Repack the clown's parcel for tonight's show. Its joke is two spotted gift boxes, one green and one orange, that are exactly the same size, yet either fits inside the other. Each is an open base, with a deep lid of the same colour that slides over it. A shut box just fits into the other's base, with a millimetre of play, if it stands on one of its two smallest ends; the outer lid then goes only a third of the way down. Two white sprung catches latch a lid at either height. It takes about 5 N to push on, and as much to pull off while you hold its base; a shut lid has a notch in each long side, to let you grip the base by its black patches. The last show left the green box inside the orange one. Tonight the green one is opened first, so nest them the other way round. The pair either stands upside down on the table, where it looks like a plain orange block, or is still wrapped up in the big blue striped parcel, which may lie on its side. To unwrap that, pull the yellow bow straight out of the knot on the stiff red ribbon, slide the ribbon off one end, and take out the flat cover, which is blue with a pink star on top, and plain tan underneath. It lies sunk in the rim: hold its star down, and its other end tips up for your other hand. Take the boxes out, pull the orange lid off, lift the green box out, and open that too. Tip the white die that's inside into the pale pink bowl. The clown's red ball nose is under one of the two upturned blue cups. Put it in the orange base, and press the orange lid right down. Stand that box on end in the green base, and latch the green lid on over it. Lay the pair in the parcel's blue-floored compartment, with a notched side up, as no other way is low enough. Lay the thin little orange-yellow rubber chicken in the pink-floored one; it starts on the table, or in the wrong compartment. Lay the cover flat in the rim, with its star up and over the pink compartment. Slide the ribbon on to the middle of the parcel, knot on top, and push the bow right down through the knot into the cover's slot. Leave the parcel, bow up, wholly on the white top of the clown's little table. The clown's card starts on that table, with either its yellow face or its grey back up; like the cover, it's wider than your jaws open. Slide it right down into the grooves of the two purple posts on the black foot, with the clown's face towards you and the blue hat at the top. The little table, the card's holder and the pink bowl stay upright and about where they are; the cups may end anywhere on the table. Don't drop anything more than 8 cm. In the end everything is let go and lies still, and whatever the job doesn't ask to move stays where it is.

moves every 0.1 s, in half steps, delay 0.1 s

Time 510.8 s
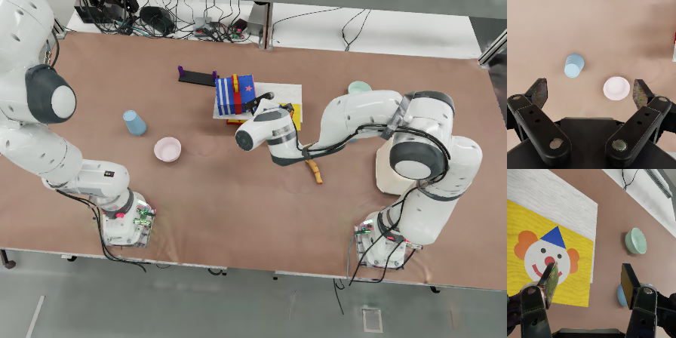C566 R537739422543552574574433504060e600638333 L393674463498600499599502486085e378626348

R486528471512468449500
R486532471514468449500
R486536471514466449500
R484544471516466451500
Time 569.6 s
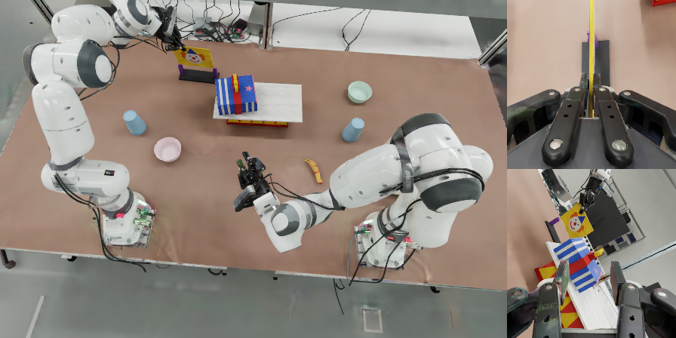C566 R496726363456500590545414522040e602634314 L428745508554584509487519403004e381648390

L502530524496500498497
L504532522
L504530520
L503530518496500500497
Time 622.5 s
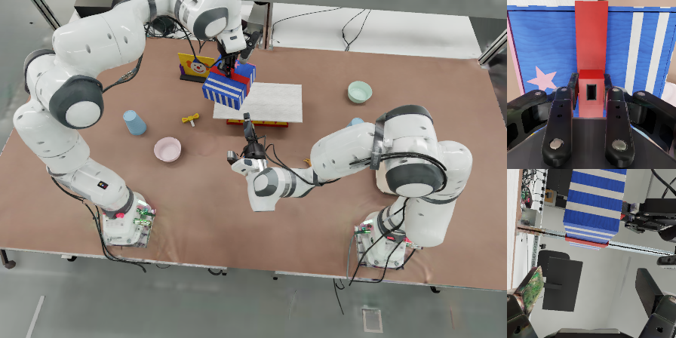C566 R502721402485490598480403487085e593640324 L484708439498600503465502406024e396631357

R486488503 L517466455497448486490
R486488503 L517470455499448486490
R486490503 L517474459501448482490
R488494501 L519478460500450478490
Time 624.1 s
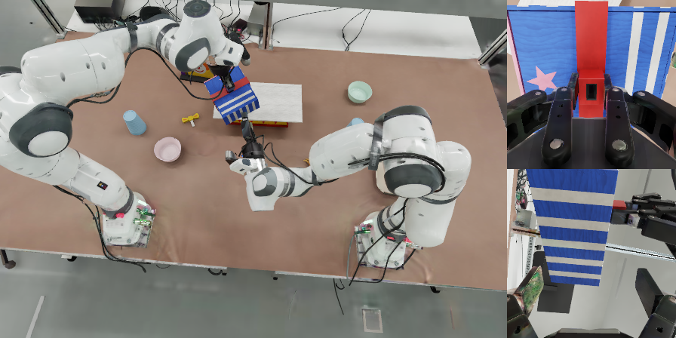C566 R500719402484488598479404484085e592640324 L484712425516598512546503411024e386626337

L529464488501496488490
L531464492501498488490
L532464494499500488490
L532464494499502490490
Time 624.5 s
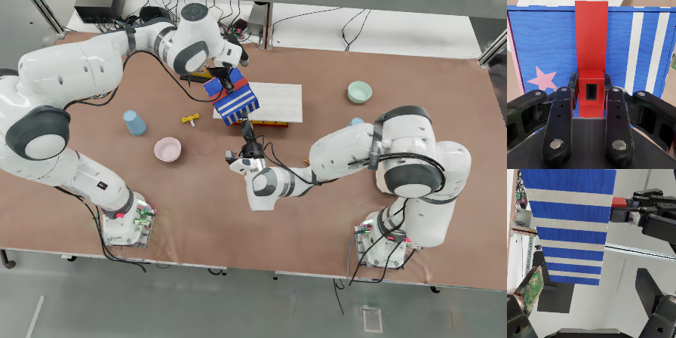C566 R500719402484488598479404484085e592640324 L483712424517598513549503413024e385625336

L532464494499502490490
L532464494499502490490
L532464494499502490490
L532464494499502490490
L532464494499502490490
L530464496501502490490
L522470500501502492490
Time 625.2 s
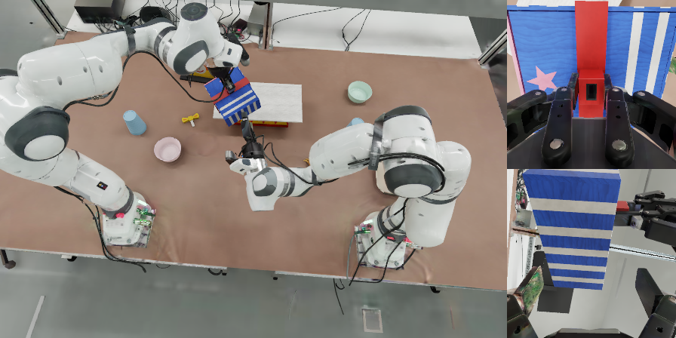C566 R500719402484488598479404484085e592640324 L485711423519597512549501413024e384625335

L512482503
L506492504
L504498506
L504498506
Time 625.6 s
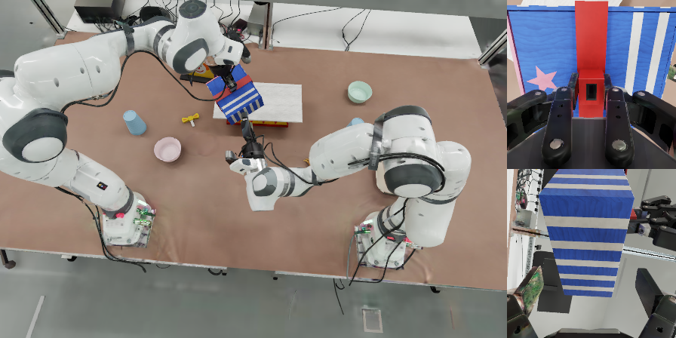C566 R500719402484488598479404484085e592640324 L487708422522597513549501413024e384625334

L504498506
L504498504
L506498504
L506498504
L506498504
L506498504
L506498504
L504498504
L504498504
L504500504
L504500504
R499500512 L504500504
R496498524 L502500504
R495498537 L502500504
R491498545 L502500504
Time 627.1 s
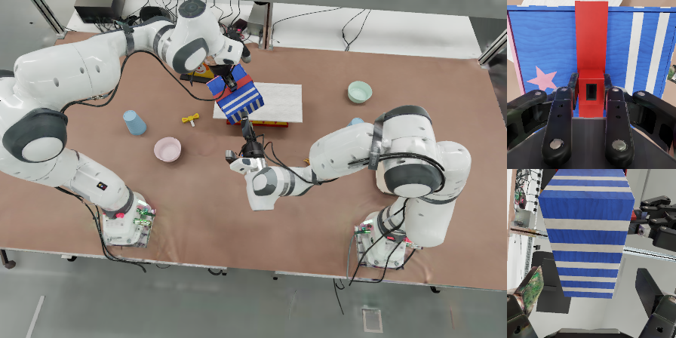C566 R500719403484487598478404483085e593640325 L487708423522597513549501413024e384625334

R490500547 L504500504
R485502543 L504500502
R485502537 L504500502
R484504527 L504502502
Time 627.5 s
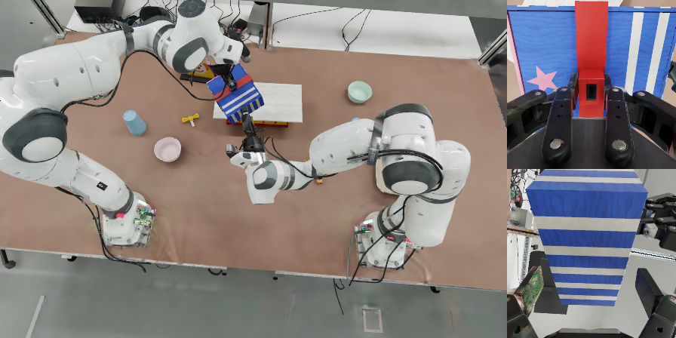C566 R500718408484486598478404483085e593641326 L487707423522597513549501413024e384625334

R486504523 L502502502
R486504523494498500500 L502502502
R484504527 L502502502
R486502529 L502502502
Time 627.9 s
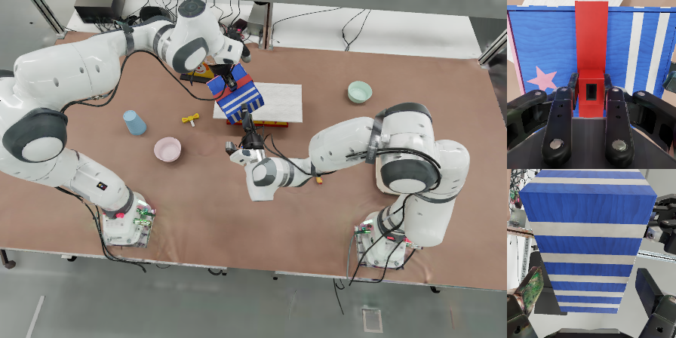C566 R499718411484486598479404483085e592641327 L487707423522597513549501413024e384625334

R488502527 L502502502
R487502519 L502502502
R489504513 L502502502
R489504511 L502502502
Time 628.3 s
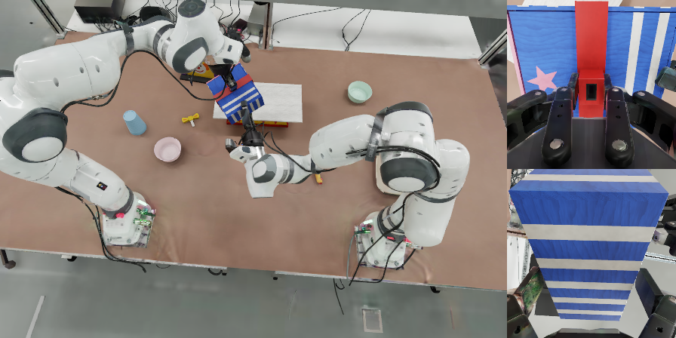C566 R499718413483487598479404483085e593641328 L487707423522597513548501413024e384625334

R489504509 L502502502
R489504509 L502502502
R489504509 L502502502
R489504509 L502502502
R489504509 L504502502
R491502509 L502502502
R493502509 L502502500
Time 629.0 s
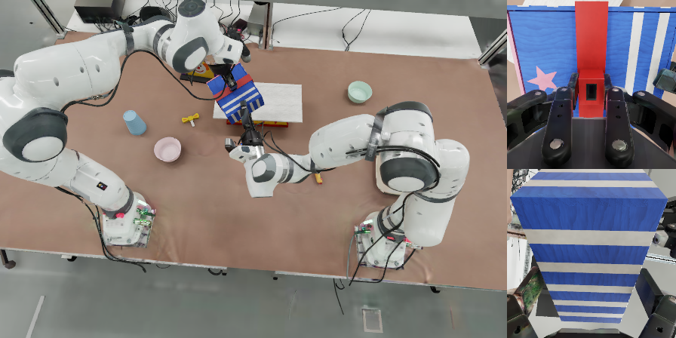C566 R498718413483488598479403484085e593641328 L487707423522597513548501412024e384625335

R496502504
hold
hold
hold
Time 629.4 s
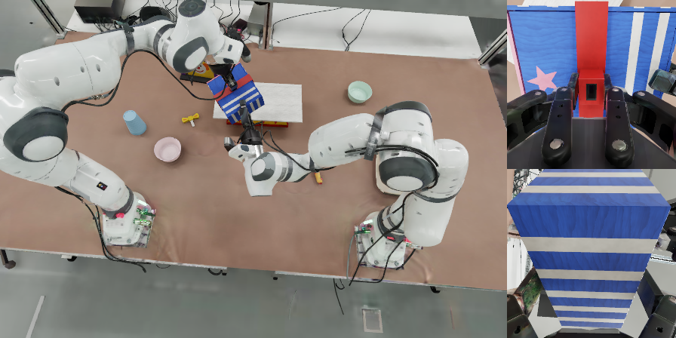C566 R498718414483488598480403485085e592641328 L487707423522597513548501412024e384625335

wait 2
R498498500500500500460
R498498500500500500460
R500500500500500500460
R500500500500500500460
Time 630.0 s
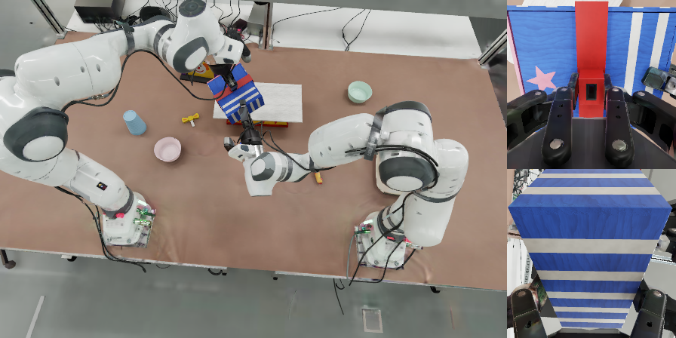C566 R498718414483488598479403485070e592641328 L487707423522597513548501412024e384625335

R500500500500500500460
R500500500500500500460
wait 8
L500502500502500502490
L500502500504498504490
L500502498506498504490
L500502498508498505490
L500502500510498505490
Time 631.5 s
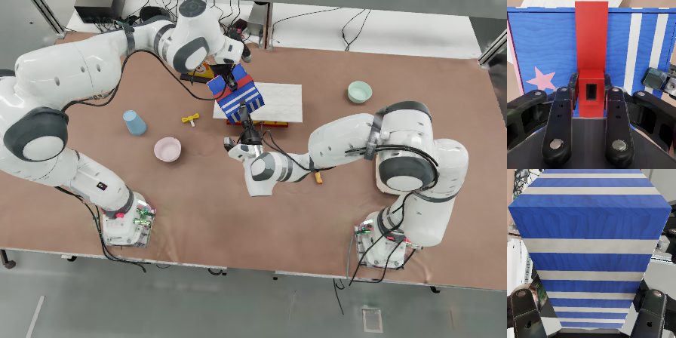C566 R498718414483488598479403485070e592641328 L487708423522597513548501412024e384625335

L498504500512496505490
R505500492 L498504500512494505490
R511500483 L498504500514494505490
R514500473 L496504500514494505490
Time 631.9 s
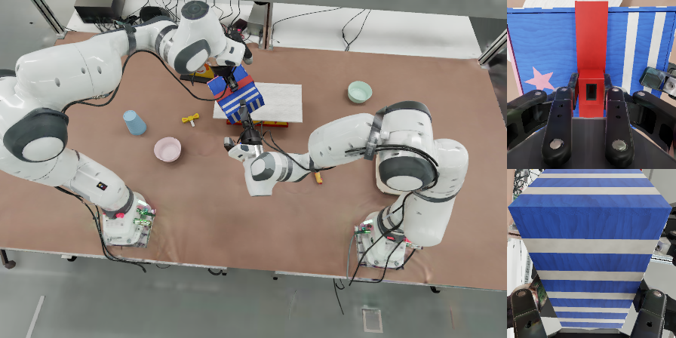C566 R498718414483489598479403485070e592641328 L488708422521597515547503412024e384625335

R519500464 L496504502514494505490
R523500458 L494504502514494503490
R525498458 L494502506512494501490
R527496458 L493500509512496501490
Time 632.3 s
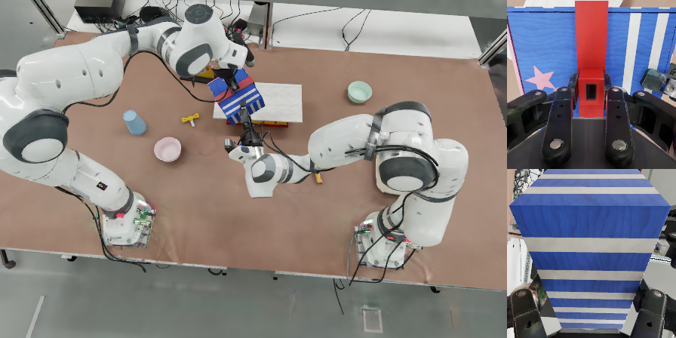C566 R498719413483488598479404484070e592641328 L488708421519597516548506412024e385625334

R529494458 L491498513512496501490
R531494456 L491498513512496501490
R535492455 L489498515512496501490
R535492457 L489498515512496501490
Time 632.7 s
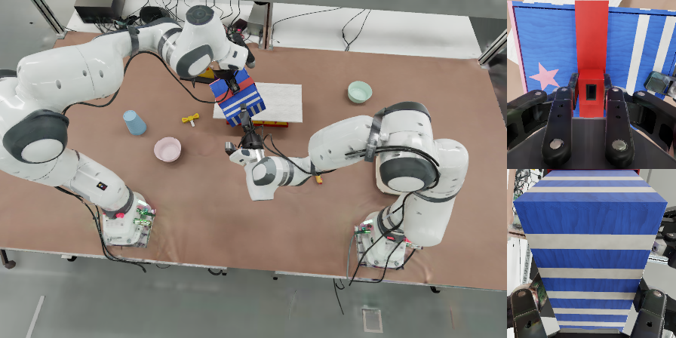C566 R499719411482488598478404484070e592641328 L489708420518597516548506412024e385625334

R533490461 L489498517512496501490
R531490466 L487498519512494499490
R530490468 L485498519512494499490
R530490468 L486498521512494499490
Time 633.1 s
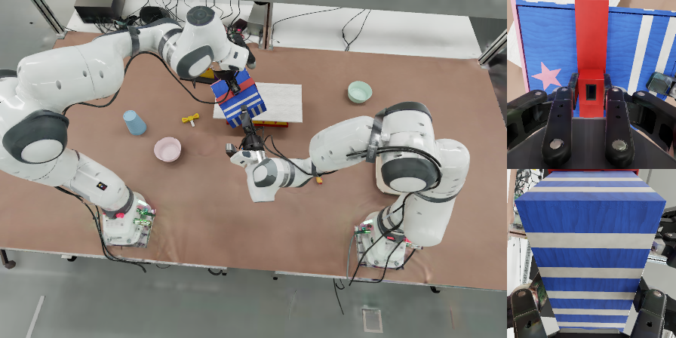C566 R499720410482488598478404484070e593641327 L489708420519597516548506412024e385625334

R530490468 L486498521512494501490
R528490470 L484498521512494501490
R526490474 L482498523512494501490
R522490478 L482498523512494501490
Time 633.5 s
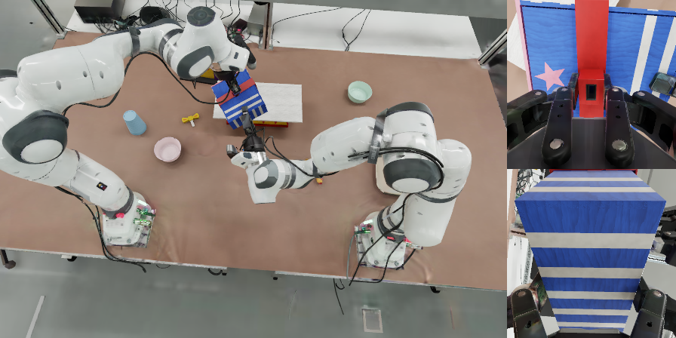C566 R500720408482488598478404485070e593640327 L490708419519597516548506412024e385625334

R521490484 L482498525512494501490
R519490489 L482498525512494501490
R516490493 L482498525512494501490
R514490495 L482498523512494501490
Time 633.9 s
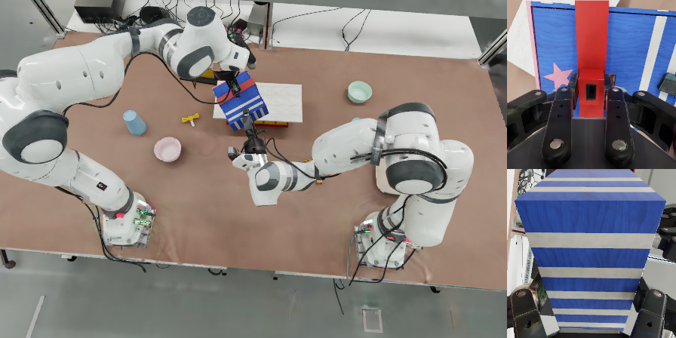C566 R501720406482489598478404485070e594639326 L490708420519597516548506412024e385625334

R514490497 L482498523512494501490
R514490497 L483500519510496501490
R514490497 L483500519510496499490
R514490497 L483500517510496499490
R514490497 L483500517510496499490
R512490497 L481500517510496501490
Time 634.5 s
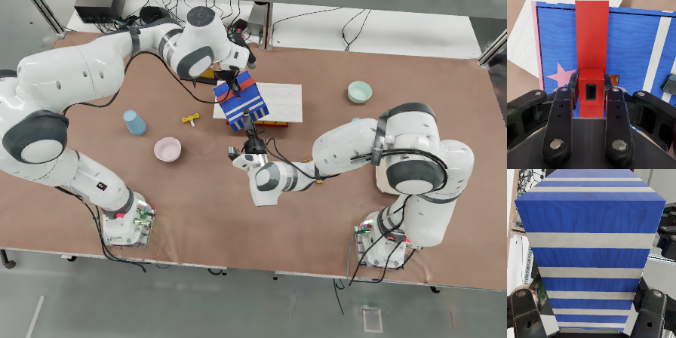C566 R501719406482489598478404485070e594639326 L490708420519597518548507413024e385625334

R512492497 L481502517510496501490
R508492497 L479502518508494501490
R506494498 L477504516508494501490
R504494502 L477504514508494501490
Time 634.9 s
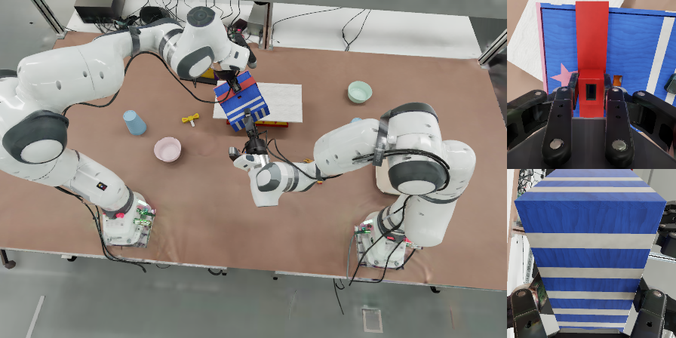C566 R502719405482489598478403485070e595639325 L490708421519596518548507412024e385625334

R504494502 L477504514508494501490
R504494504 L477504514508496501490
R504494504 L481506511508498501490
R504494504 L483508507508498503490
R504494504 L486510503508500503490
R502494504 L488512499506502504490
R502494504 L492514495506504504490
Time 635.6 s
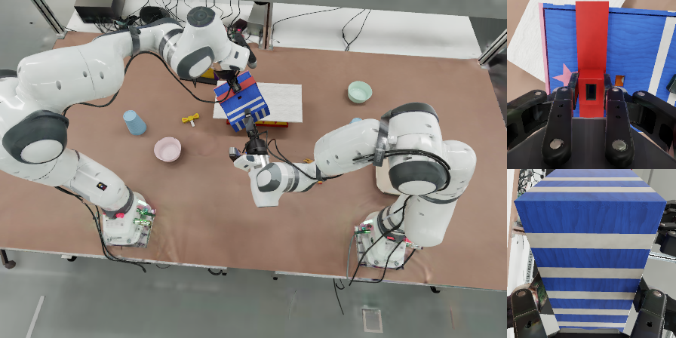C566 R502719405482489598479403485070e595639325 L490708421519596519548507412024e385625334

R502494504 L493516492506506504490
R508494495 L493516492506506504490
R511494485 L492516495506506504490
R514496477 L490516495506504504490
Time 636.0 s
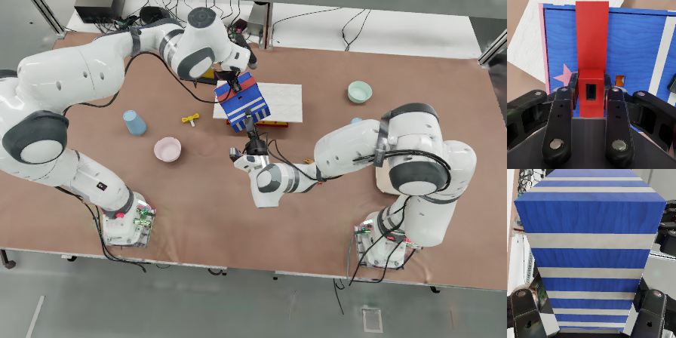C566 R503719404483489598479403485070e595639325 L491708420519596519547508412024e385625334

R518496471 L488516499504504504490
R518496467 L486516501504502504490
R518494467 L486516501504502504490
R518494469 L486516501504502504490
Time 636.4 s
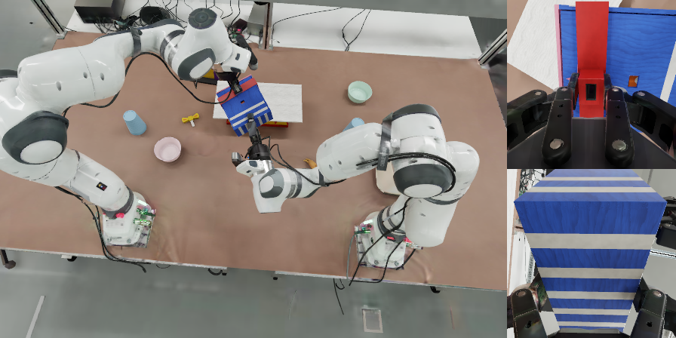C566 R505720400483489598480403485070e596638323 L491708420519596519546508412024e385625334

R518492471 L486516501504502504490
R516492471 L486516501504502504490
R516492471 L488514501
R516488469 L488512499
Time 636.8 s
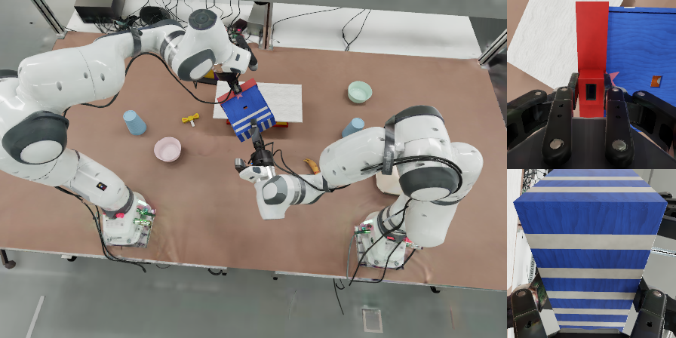C566 R508720394483490598479403486070e598637321 L491708420519596520546509412024e385625334

R516486469 L490508497
R514482469 L492504497
R514482469 L492502497
R512480471 L492502497
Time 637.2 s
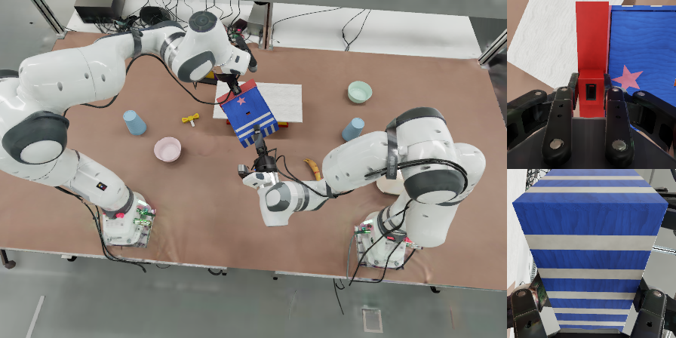C566 R511721389483490598479403487070e599636319 L490709420518596520546510412024e385625334

R508482475 L492502497
R504480480 L494502496
R501480488 L494500496
R499480488 L494500498
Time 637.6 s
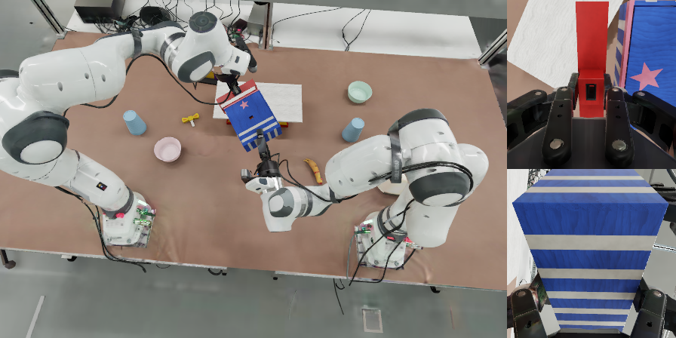C566 R513722385483490598479403487070e600635318 L490710420518596520546510412024e385625334

R499482488 L496498498
R499482484 L496498498
R499482482 L496498498
R497482486 L496498498
